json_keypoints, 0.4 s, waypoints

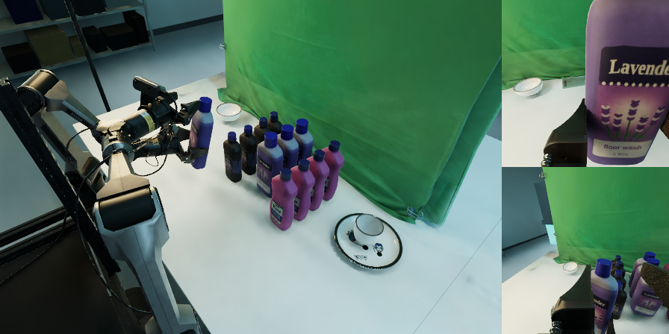R 287 118 351, 94 33 -9, 33 -94 -2, 74. L 330 159 163, 95 -19 -23, -20 -98 -4, 85. Camera -8 -550 771, 45 58 -68, 79 -61 0
{"right": {"points": [173.7, 78.9, 362.6, 271.1, 162.7, 352.2, 301.9, 73.6, 350.6]}, "left": {"points": [215.5, 181.2, 190.8, 319.3, 107.2, 160.7, 340.6, 210.0, 165.0]}}

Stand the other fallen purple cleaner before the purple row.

{"right": {"points": [173.6, 79.1, 369.3, 271.4, 162.3, 360.8, 301.9, 74.4, 360.2]}, "left": {"points": [220.5, 167.0, 212.8, 332.0, 112.7, 203.1, 344.2, 176.8, 204.2]}}
